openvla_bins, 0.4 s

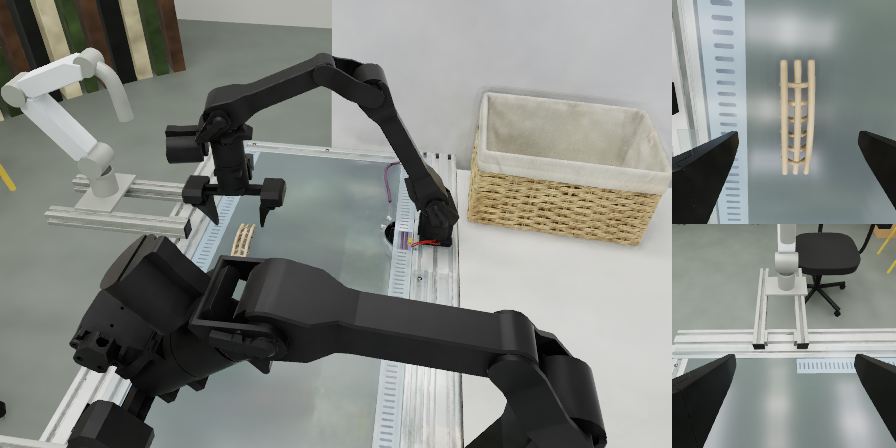R -232 166 574, -77 41 50, 15 -64 76, 86. L -188 -6 1114, 1 76 65, 100 4 -7, 86. Camera 774, 1 -76 -65

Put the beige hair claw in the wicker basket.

128 128 128 128 128 128 255 128 129 128 128 128 128 255
